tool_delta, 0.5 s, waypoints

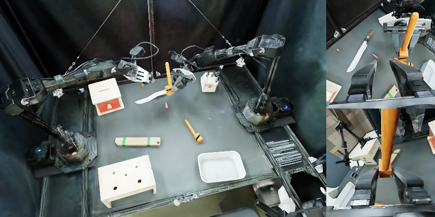R 26 689 648, -68 21 -70, -56 46 69, 25. L -67 655 675, 62 67 42, 73 -29 -61, 30. Camera 905, -1 79 61, 100 1 0

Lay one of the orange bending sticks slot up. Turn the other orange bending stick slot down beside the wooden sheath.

R477464483480465517483 L515494523500492509501
